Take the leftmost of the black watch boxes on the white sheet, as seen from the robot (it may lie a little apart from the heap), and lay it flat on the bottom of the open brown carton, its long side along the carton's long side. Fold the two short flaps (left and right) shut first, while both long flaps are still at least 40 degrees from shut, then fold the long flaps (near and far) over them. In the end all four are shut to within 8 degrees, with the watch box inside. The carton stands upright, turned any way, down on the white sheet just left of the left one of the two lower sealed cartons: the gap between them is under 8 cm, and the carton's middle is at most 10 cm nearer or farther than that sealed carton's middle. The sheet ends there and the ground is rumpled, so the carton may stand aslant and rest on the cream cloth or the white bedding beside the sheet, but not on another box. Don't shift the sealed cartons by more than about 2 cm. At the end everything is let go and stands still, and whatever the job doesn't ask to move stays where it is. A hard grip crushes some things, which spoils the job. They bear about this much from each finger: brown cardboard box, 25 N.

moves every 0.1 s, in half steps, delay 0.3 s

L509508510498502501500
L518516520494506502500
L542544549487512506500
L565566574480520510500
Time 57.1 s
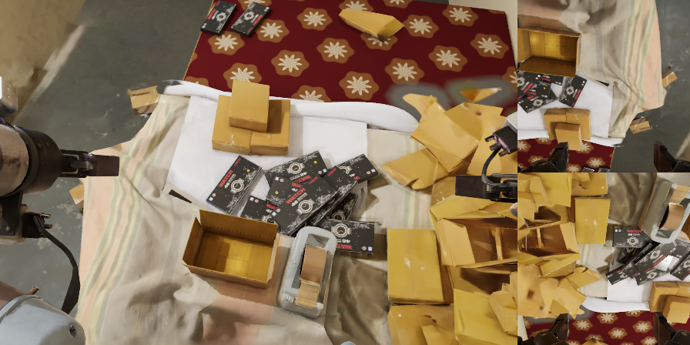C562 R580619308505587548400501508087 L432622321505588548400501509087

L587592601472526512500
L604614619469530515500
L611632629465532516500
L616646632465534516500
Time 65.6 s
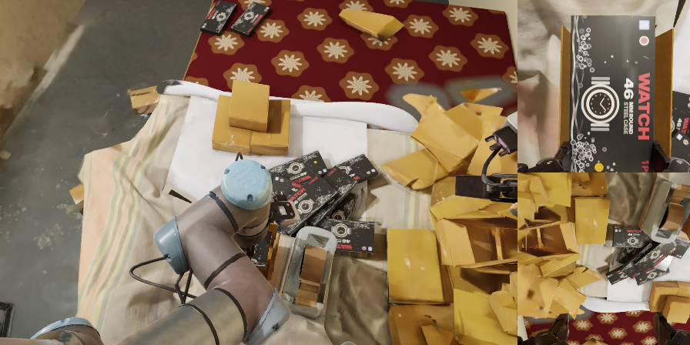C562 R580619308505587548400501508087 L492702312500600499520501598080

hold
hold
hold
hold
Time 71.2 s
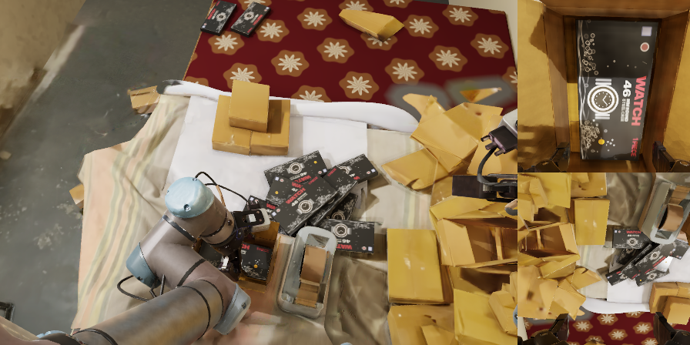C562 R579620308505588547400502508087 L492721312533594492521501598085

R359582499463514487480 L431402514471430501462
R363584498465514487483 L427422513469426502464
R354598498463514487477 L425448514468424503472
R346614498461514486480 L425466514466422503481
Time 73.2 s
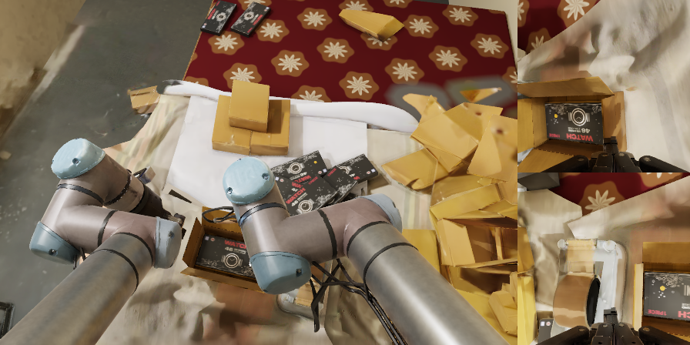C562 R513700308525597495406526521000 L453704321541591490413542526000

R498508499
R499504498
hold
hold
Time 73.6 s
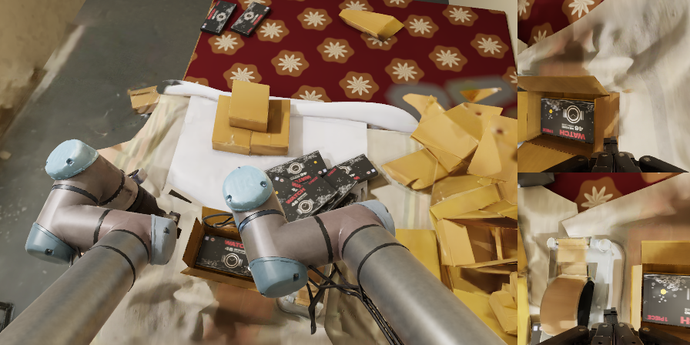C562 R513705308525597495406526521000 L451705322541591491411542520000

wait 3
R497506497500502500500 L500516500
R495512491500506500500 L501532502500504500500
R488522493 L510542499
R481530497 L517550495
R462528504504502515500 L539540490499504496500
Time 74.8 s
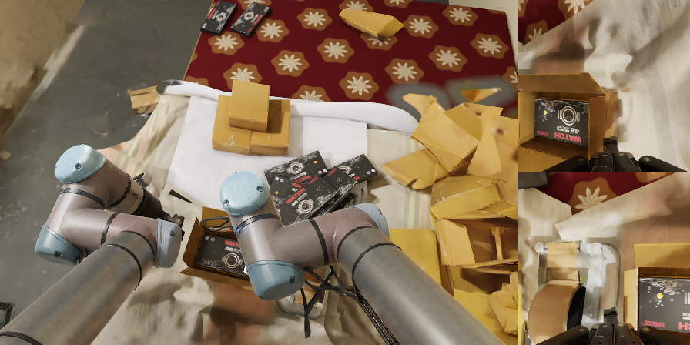C562 R510708307524597494406524523000 L453710322541591490412542521000

R433528520519500570500 L570520481496500486500
R441530518518500568500 L562522483497500488500
R448530516517500562500 L554524485497500488500
R456532514513500548500 L548530485498500492500
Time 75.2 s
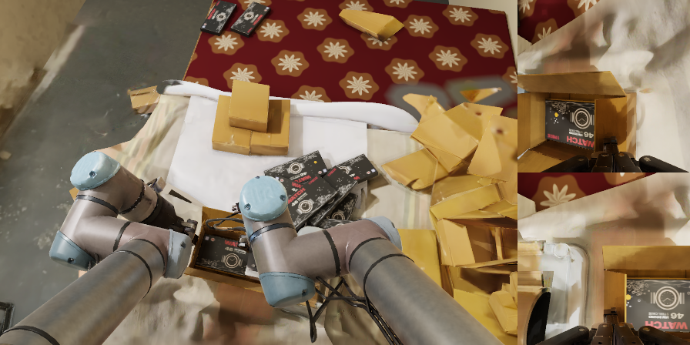C562 R502712309501600499403501524000 L461712320545589489414546521000

R461536510509500535500 L542534487498500494500
R472534510506500521500 L532534489
R481530507503500512500 L523530492
R489522505502500506500 L513522494
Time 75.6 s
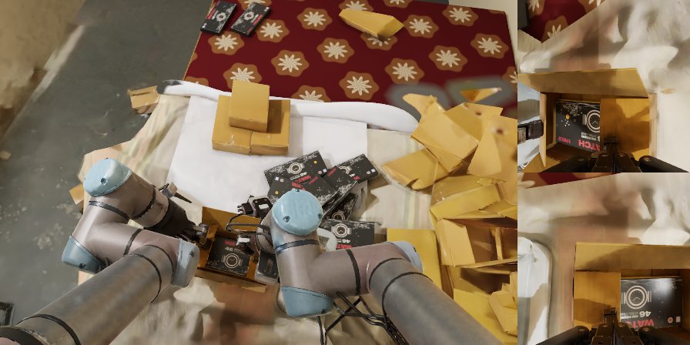C562 R496715311477597505406477523000 L467715318549587489416550520000

R495514503 L507514496
R499508502 L503508495
L503504495
L501504496
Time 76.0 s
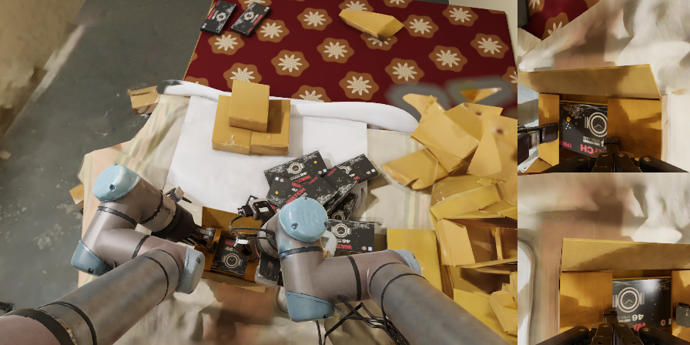C562 R492719311469595507408468522000 L471718318550586488416551520000

hold
hold
hold
hold
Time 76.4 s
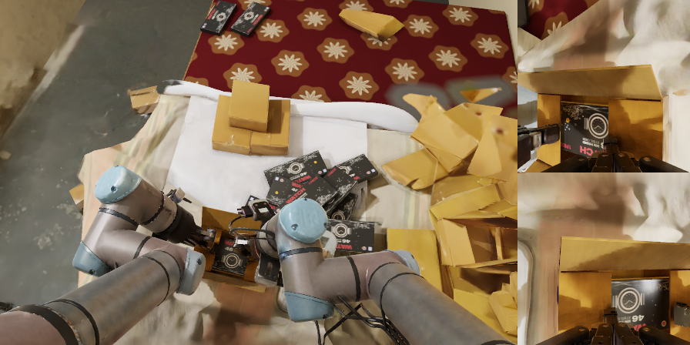C562 R492720312468595507408468522000 L471719317550586488416551520000

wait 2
R497484497 L499482504
R497468495 L500468506
R493438483 L496438524
R488412472 L494414541
R482402443502500501500 L489406575
R480400416 L485404606
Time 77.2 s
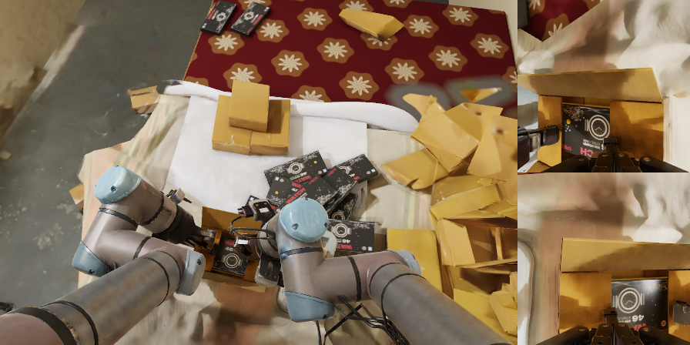C562 R492720311468595507408468523000 L471719317550586488416551520000

R474424395 L492426624
R472450379 L501448634
R472478381 L511478625
R474498389 L516498614
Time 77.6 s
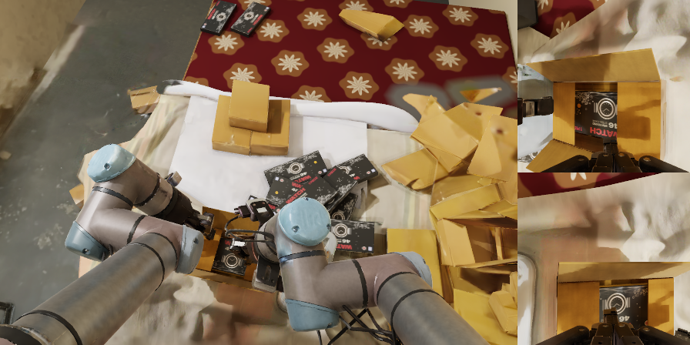C562 R490708306468594508408467522000 L470708325550586488416551520000

R479524414 L515522587
R485542436 L511542565
R495546481 L501546520
R505544517 L494542485
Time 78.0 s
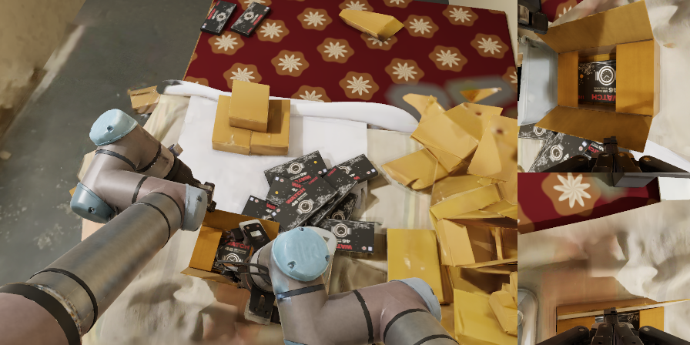C562 R487704293468594508408467522000 L471704338550586488416551520000

R514530552 L485526446
R518518576 L480514416
R521510592 L476506403
R523508600 L474502397
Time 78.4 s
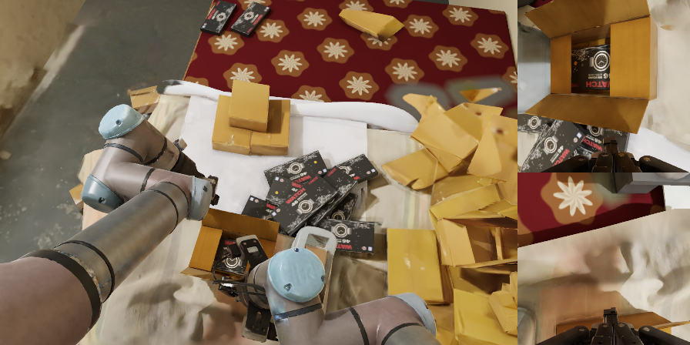C562 R486708287468594508408467522000 L472708344550586488417551520000

R521522594 L476518405
R521534586 L479532414
R516544566 L485544436
R511550547 L490550455
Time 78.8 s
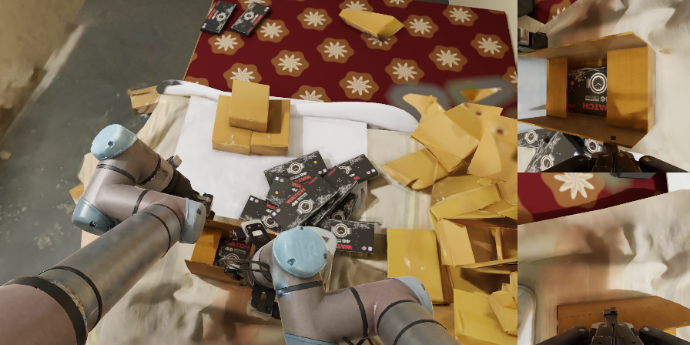C562 R489711298468594508408467522000 L469711333550586488416551520000

R506546529 L493544473
R503538518 L496538485
R501526510 L498526492
R501516504 L499516496
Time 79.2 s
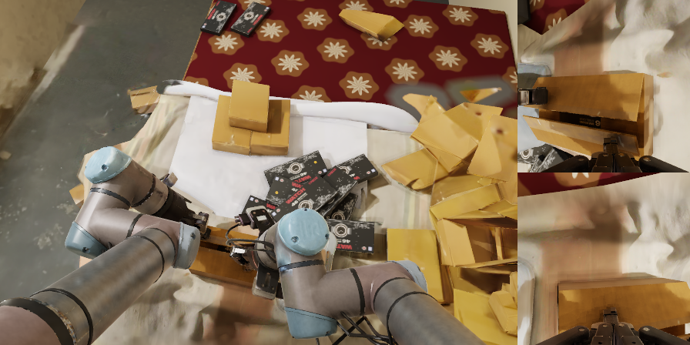C562 R491716306468594508408467522000 L467715324550586488416551520000

R501508502 L499508498
R500504500
hold
hold
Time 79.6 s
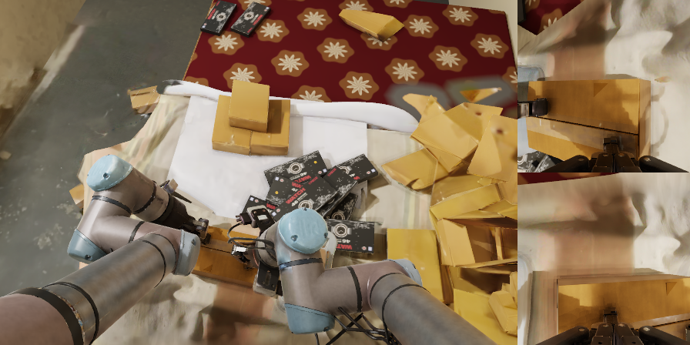C562 R491719308468594508408467522000 L466719323550586488417551520000

hold
hold
R499486496 L501484504499502504500
R500472492501500498500 L502470508498502507500
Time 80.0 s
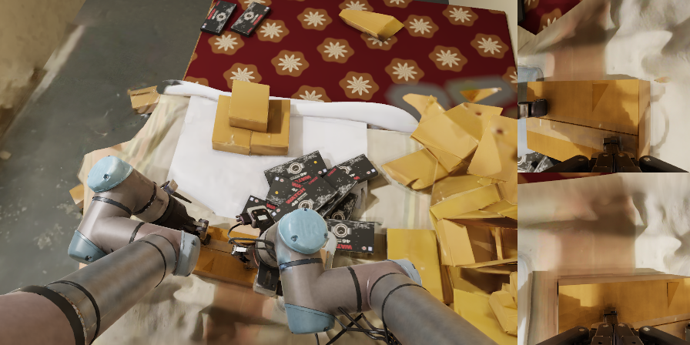C562 R491720308468594508408467522000 L466719323550586488416551520000

R495468481508502492514 L512468520494504516514
R488468472512502484505 L518468530490504523505
R471476452527506468517 L544478546479508547517
R454484436539508452517 L568484560468512567516
R437496434547510442531 L591496560462514581527
R426506439551510437531 L604508555458516590534
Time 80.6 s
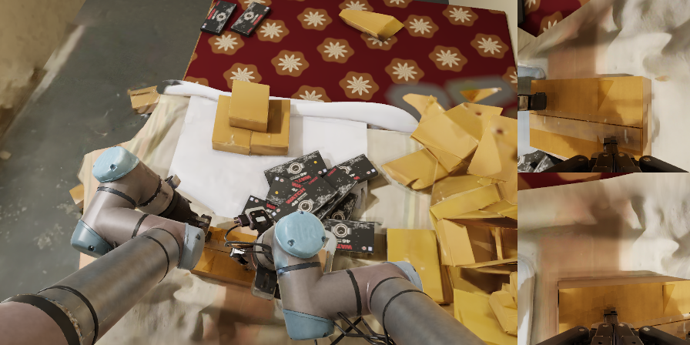C562 R490717306471595511407469522004 L467717324545588485414547520006

R427512453548508446536 L598514542464516580533
R432514469541508454533 L586518529471514568532
R449510481529504469522 L560514517479510547518
R466506490520502482510 L538510510487506528509
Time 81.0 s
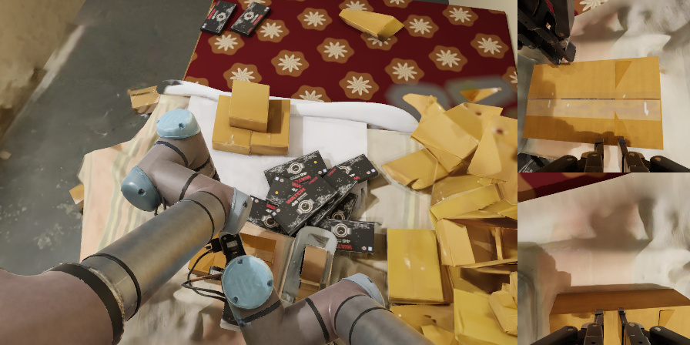C562 R484717298494596527403488522022 L477716331516594469404522519024

R480502495512502491500 L522506504494504516500
R489500499507500496500 L511502503498502507500
R494498500 L505500503
R496498501
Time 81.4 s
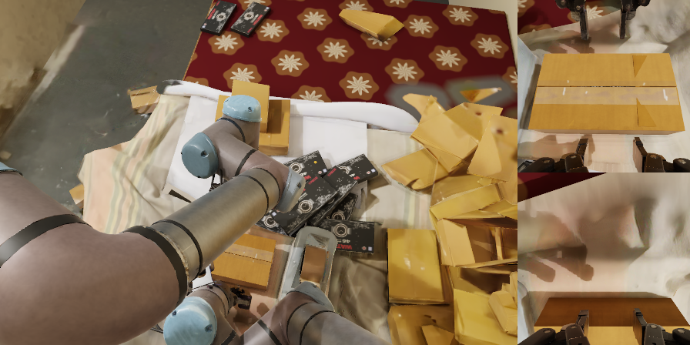C562 R478718295509592539403499523050 L485718334493591460403503522049

hold
hold
hold
hold
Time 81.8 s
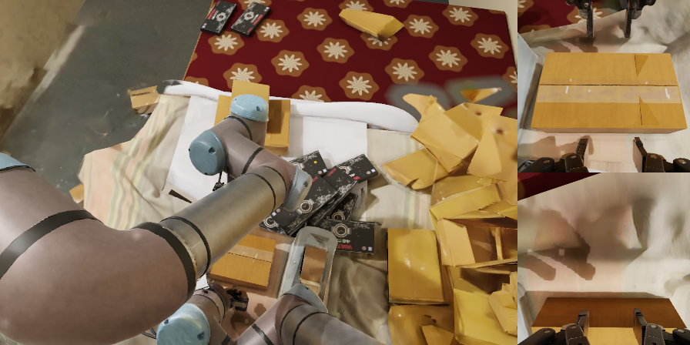C562 R477718295510591541403500523050 L486718334491591459403501523049

hold
R502512501 L499514498
R505524505 L501526496
R507542511 L499542490
R510556514 L498556486
R509552518 L497552480
R510544520 L496544476
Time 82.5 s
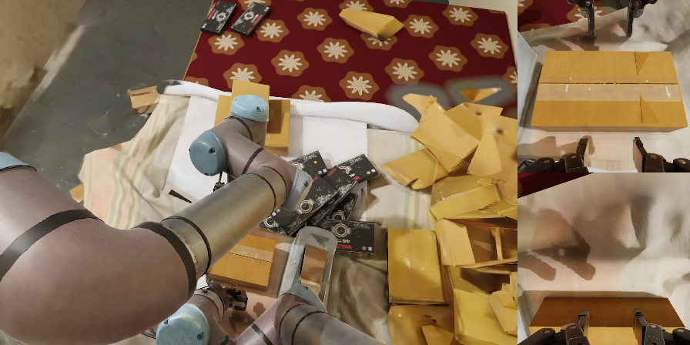C562 R477719295510590542403500523050 L486719334491591459403501523049

R508530521 L496530476
R507520519 L496518476
R506512513 L497510482
R505506509 L499506488
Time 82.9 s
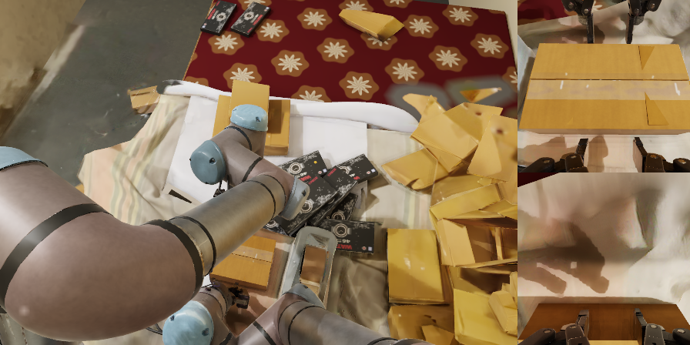C562 R477724297510590542403500523050 L486725333491591459403501523049

R503504505 L500502492
R503502503 L500500494
R503500503 L500500494
R503500503 L500500494
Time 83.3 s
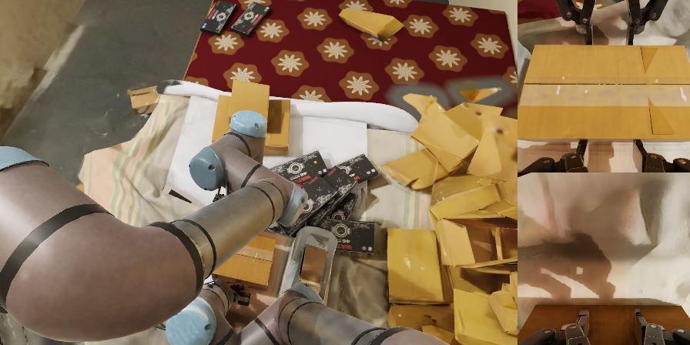C562 R478727299510590542403500523050 L485727331491591459403501523049

R503500503 L500500494
L498500494
L498500494
L498500494
L498500494
L498500494
L498500494
R501488504 L499488496
R500476506 L499476498
R497464519498494499500 L490464511496494501500
R494454533496490499500 L482456526494488502500
R493454560493472498500 L461456554492472502500
R493456581493458498500 L440460578492456502500
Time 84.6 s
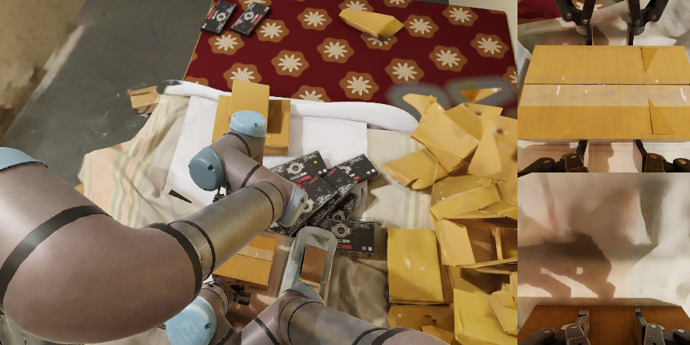C562 R478726299510591541403500522050 L485726331491591460403501523049

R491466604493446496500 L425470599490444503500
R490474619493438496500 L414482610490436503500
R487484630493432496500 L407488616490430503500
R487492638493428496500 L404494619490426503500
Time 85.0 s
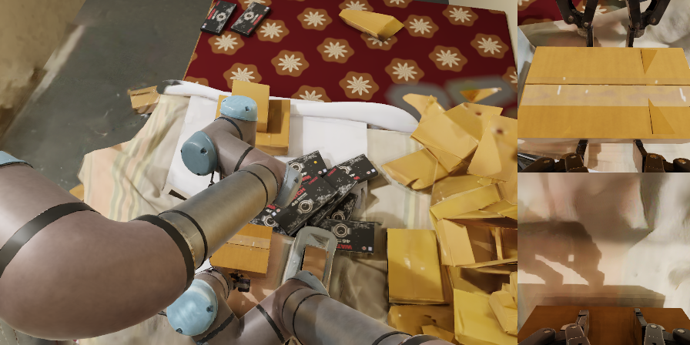C562 R477722303508592540401501516050 L483721335493590458401500516049

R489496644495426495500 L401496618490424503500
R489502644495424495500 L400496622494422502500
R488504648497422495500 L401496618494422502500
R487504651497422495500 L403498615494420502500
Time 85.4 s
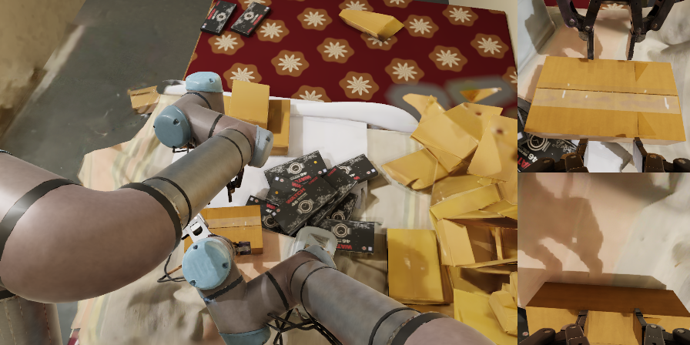C562 R475719320498593537401503486050 L471719350506589454401499485049

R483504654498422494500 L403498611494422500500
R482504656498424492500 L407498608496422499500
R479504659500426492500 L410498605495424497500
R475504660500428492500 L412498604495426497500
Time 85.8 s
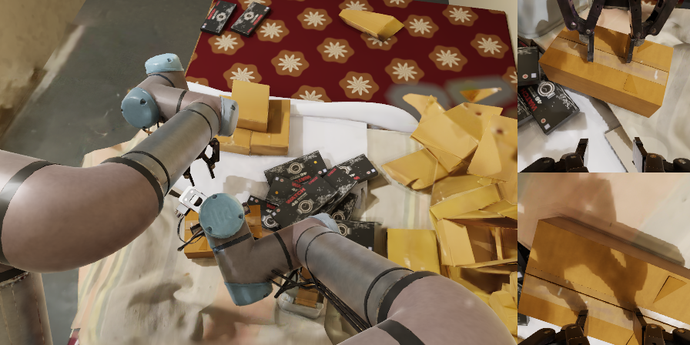C562 R474719337488594533411505455050 L459718365520588456411498454049

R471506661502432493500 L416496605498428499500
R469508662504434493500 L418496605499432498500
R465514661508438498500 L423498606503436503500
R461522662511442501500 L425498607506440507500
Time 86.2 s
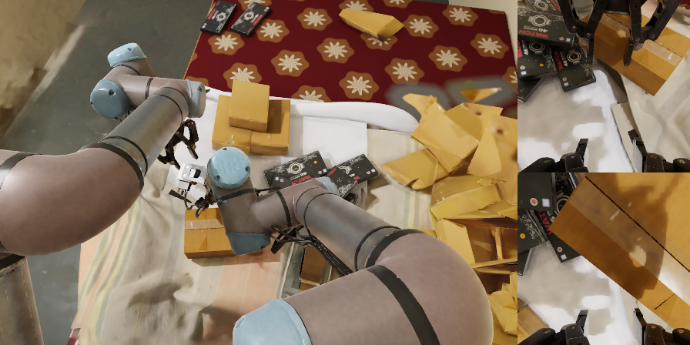C562 R471719356482594528429507430050 L448718378534587463430497429049

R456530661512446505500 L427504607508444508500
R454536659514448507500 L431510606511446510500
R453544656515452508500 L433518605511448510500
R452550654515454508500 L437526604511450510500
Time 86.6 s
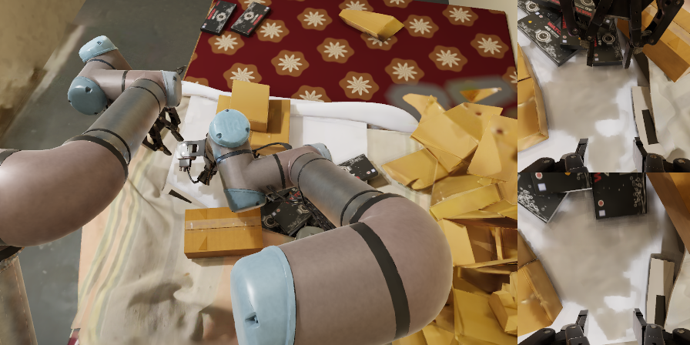C562 R466720376476594525450510414050 L439718390541587474452497413049

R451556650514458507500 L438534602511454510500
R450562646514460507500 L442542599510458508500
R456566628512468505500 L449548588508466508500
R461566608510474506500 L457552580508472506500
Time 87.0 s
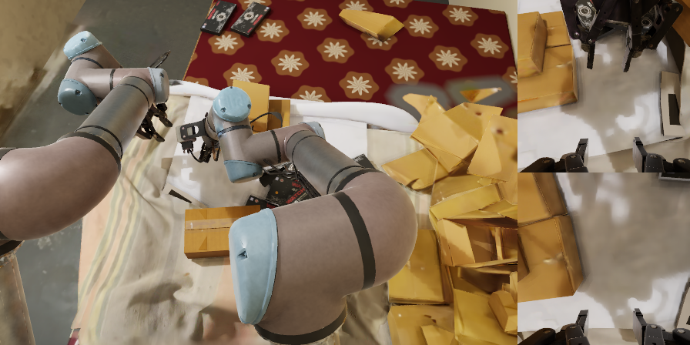C562 R460725395468591525469515406050 L431720403542590487472500404049

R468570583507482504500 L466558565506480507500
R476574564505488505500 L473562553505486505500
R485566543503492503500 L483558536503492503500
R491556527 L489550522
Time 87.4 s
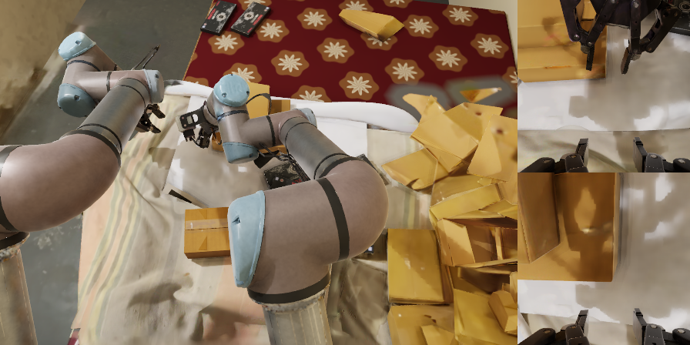C562 R455732411462589525482519403050 L425725414540592497487503401049

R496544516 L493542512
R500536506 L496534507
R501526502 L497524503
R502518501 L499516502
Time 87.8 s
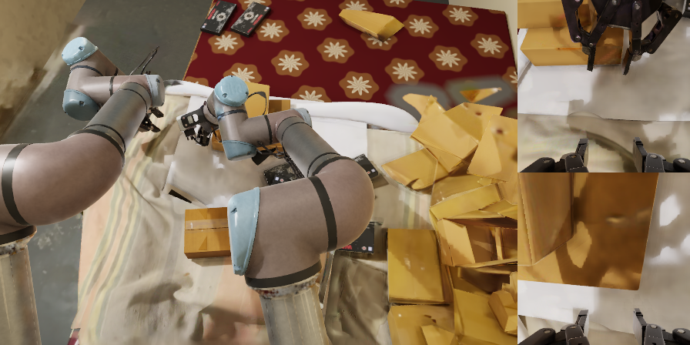C562 R452740417460588525486521403050 L422732419539592500491504401049

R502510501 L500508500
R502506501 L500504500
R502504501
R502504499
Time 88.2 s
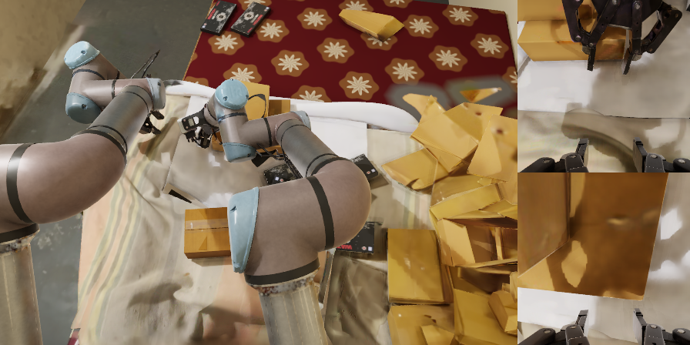C562 R452743417459588525486521403050 L422735419539592500491504400049

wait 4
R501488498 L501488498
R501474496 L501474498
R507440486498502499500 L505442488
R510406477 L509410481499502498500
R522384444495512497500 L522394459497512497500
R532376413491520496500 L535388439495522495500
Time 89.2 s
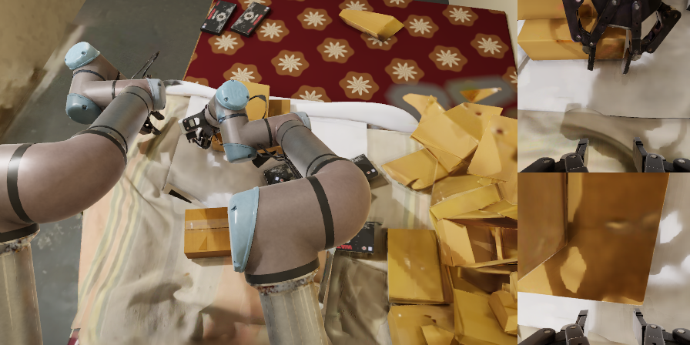C562 R452743417460588524486520403050 L422735419539592500491504400049

R548378369486536493500 L553398411489538490500
R557384334483548490500 L567408389486550487500
R563398303480558487500 L580428373485562483500
R568412283477566485500 L589444360485570481500
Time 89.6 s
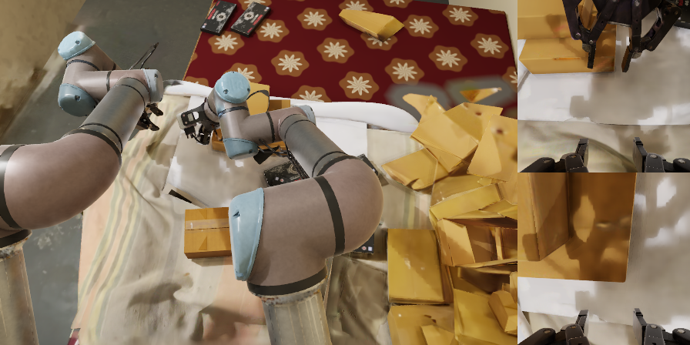C562 R455731411461589524482518403050 L424724415539592498487503401049

R568434268481576491500 L594462357488580485500
R568454258485582498500 L598476356492586492500
R560468254491590505500 L605484358497594497500
R555478251494596510500 L609490359500600500500
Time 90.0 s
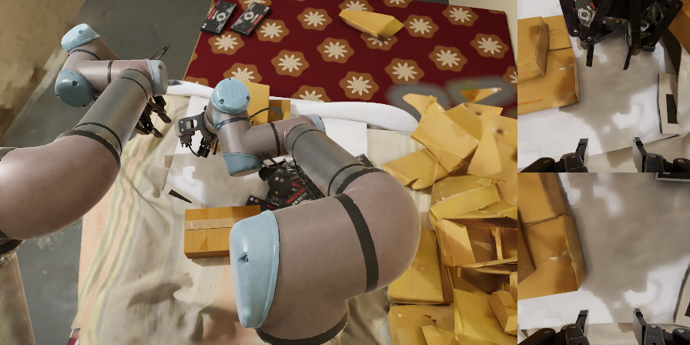C562 R461720393470592524465512407050 L431716403542589484468499405049

R547484251499602513500 L615494357504604501500
R541486251501604512500 L621496356506608500500
R533490268506600513500 L622498360508602500500
R528492281507594511500 L618498363508598498500
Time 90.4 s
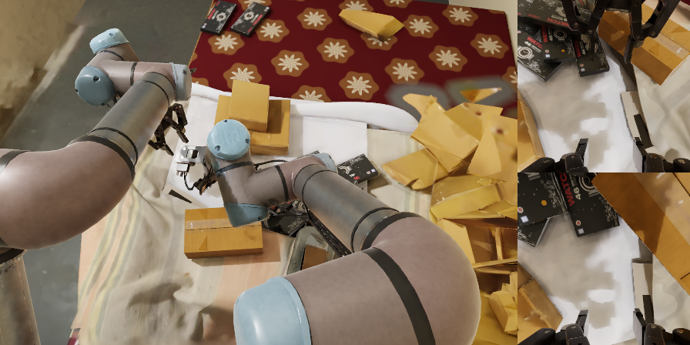C562 R470715361480594527431507428050 L445714384534587465432497427049

R522506306509584512500 L613510372510586499500
R517520326511576511500 L606522378510578499500
R513524362511562510500 L587526400510562499500
R508526392510548508500 L569526419508550500500
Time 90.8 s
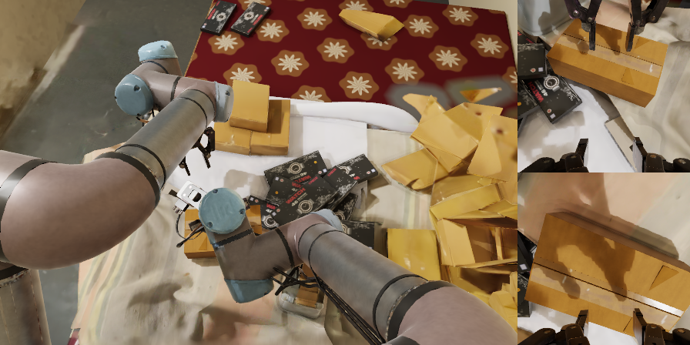C562 R474714332489593535408503462050 L460714367517588456408499461049

R506518430507532504500 L546518446506532500500
R503510458505520503500 L527510468504520499500
R502504477502510501500 L514504484502510499500
R499502490 L508500492
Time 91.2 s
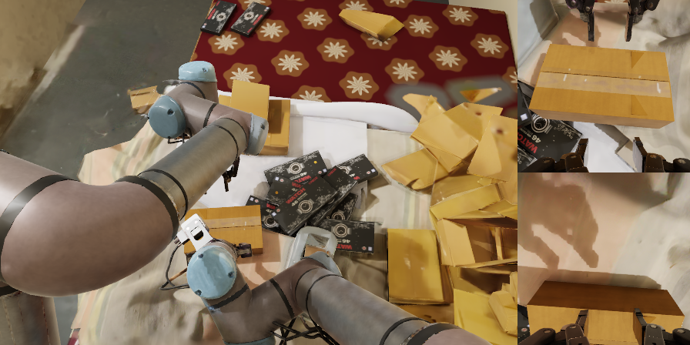C562 R475717316496591540401501487050 L470717355506590457401500486049

R498500494 L503498497
L502496499
L502496499
hold
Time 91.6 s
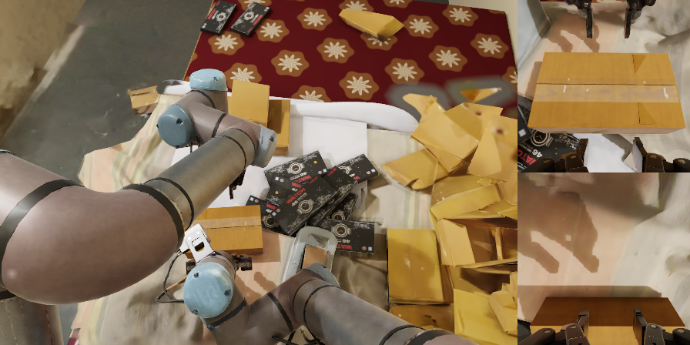C562 R476718311498591542400500495050 L473719351502590457400500494049

hold
hold
hold
hold
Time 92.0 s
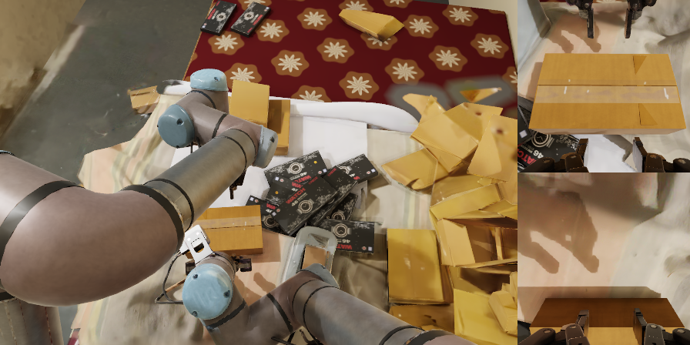C562 R476718310498591542400500495050 L474718351502590457400500495049

hold
R503512503 L502512499
R506524507 L504524499
R507542512 L505542495502498499500
R507556517 L503558489
R506552521 L504554482
R502546524 L503546479
R502532524 L502532477
